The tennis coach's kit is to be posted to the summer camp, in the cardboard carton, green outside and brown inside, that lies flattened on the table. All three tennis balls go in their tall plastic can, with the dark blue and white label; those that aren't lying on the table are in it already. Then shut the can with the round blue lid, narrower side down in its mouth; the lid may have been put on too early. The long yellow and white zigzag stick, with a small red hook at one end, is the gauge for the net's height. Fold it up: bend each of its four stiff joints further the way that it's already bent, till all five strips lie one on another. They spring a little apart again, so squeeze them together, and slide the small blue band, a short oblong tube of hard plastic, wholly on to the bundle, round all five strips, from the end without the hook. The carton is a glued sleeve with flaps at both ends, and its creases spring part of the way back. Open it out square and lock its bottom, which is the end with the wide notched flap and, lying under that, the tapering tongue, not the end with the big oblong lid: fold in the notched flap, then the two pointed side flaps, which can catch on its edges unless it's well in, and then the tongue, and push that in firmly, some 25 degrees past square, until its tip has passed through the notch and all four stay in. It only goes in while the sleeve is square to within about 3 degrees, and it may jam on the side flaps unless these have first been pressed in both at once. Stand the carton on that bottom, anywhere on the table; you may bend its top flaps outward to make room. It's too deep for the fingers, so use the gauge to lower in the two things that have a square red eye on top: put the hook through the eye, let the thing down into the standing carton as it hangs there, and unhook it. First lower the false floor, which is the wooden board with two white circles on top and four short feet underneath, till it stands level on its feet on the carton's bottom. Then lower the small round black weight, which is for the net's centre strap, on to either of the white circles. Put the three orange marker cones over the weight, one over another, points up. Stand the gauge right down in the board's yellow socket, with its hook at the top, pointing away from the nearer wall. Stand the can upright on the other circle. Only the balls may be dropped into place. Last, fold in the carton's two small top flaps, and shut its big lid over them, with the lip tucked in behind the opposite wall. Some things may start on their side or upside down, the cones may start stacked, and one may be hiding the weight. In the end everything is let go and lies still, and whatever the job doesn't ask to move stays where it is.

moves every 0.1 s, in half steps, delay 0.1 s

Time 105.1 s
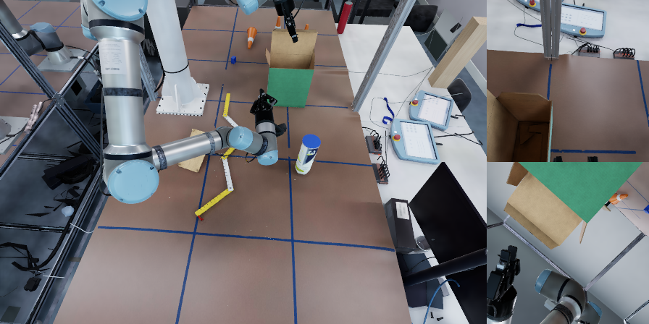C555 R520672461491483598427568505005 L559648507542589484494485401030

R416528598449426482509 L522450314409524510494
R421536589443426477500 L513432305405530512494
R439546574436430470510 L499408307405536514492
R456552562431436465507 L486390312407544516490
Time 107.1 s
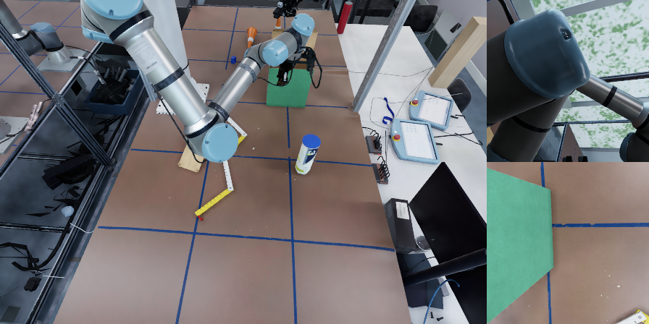C555 R546679484492595529492528404041 L530610482435537434464408485012

R555466519489506479500 L562616663491548412495
R540478529490504487500 L578620663486546407495
R538488562485502494500 L593620661486542405493
R538500590480502499500 L606618662483540403490
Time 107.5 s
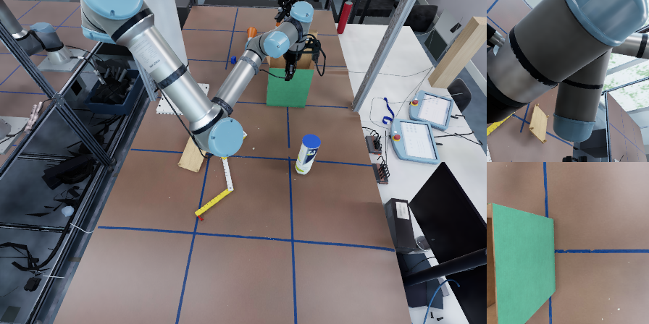C555 R552675487501597525492525403044 L537624501439557445432427499010

R542504626472500500500 L620610660483532401493
R548506649466500502500 L629604659483524401500
R546506651466500502500 L630586650486510409495
R543506646466500502500 L630570645487498417500
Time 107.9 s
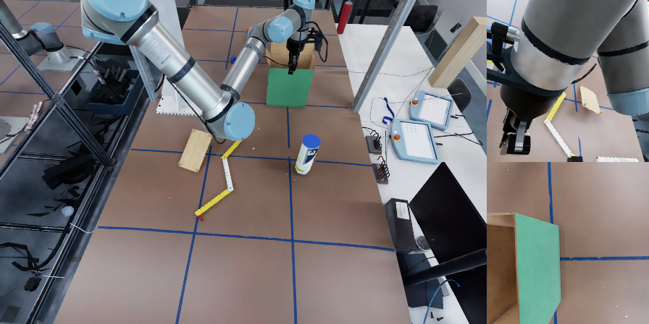C555 R558675502501599513491513401044 L551638520459575447409460514002

R534518619472500502500 L617548628487490429500
R526530595478500501500 L603532614484486440500
R518538562486500502500 L582518590486486451500
R511544539492500501500 L564510570487488463499
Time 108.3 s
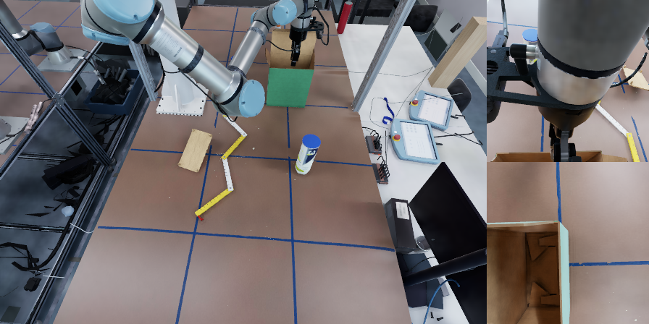C555 R562678516500600502491502400044 L564644535484580442401489512001

R507534521 L542504547491492475499
R504524512 L526502529494494485499
R503514506 L514500518497496492499
R501506504 L509500511
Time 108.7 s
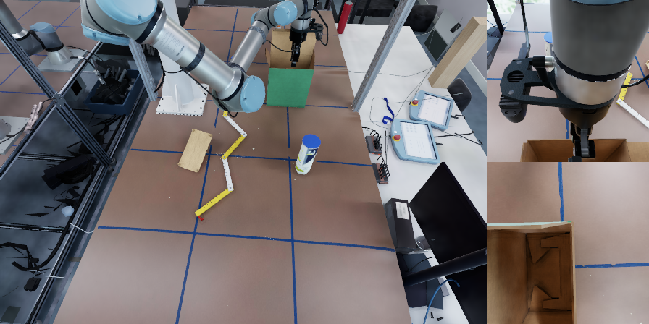C555 R562682518500600500491500400044 L569644539493579439400499509001

R500502502 L505500507
L505500505
L503500506
L502500504
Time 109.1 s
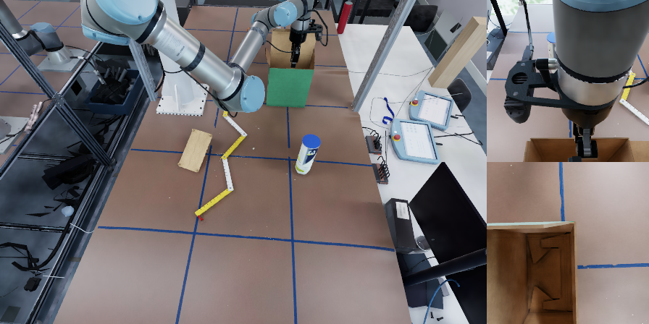C555 R563682518500600500491500400044 L569644540494579438400500509001

hold
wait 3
R500514500 L497508490
R500530502 L495518480
R500556502 L494542471
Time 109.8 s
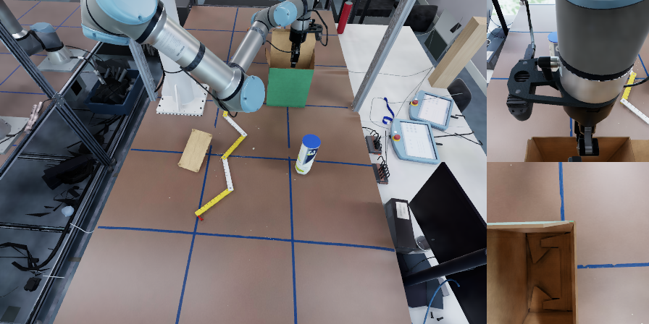C555 R563682519500600501491501400044 L570645540495579439400500508001

R500582502 L491566461
R500586502 L491580465
R498580500 L494590471
R498560500 L495582480
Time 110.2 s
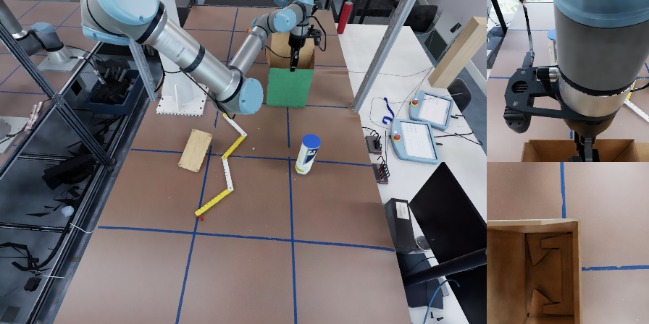C555 R563690519500600501491501400044 L569652536495579438400500508001

R498540498 L496572488
R500524498498500500460 L497552492
R500516498498500500460 L497534494
R500512498498500500460 L499516510
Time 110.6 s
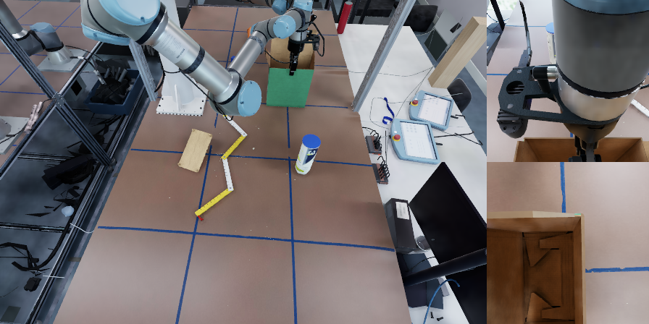C555 R563694519500600501491501400044 L569659535495579438400500508001

R500510498 L499504524
R500506498500500500462 L503492554
R500504498500500500476 L504482580
R500502498500500500491 L507484602
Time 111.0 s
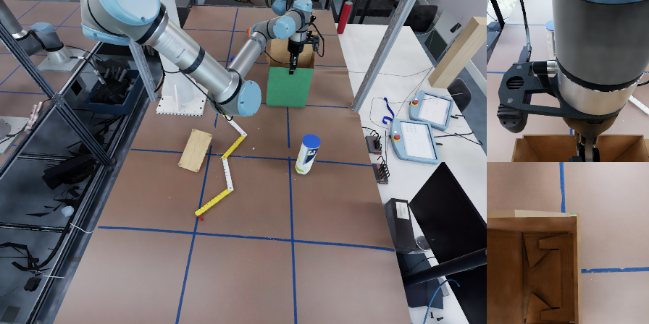C555 R563695519500600500491500400004 L569660539495579439400500508001

R500502498500500500495 L509490616
L508504622
L508516624
L507532620
